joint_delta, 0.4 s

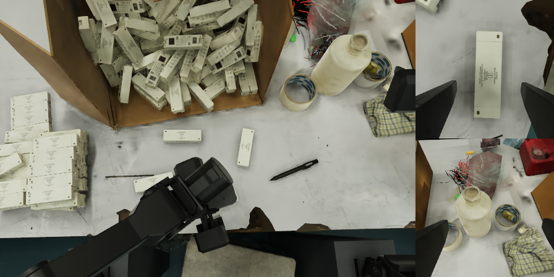R joints -1 68 73 -43 -1 0, 350 -316 297, 79 -1 -62, -2 -100 -1, 86. L joints -54 87 47 -30 8 18, 165 45 46, 10 -35 -93, -96 -29 1, 61. Camera 113 55 769, 27 -1 -96, -3 -100 0

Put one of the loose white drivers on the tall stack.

L500529469560500500491
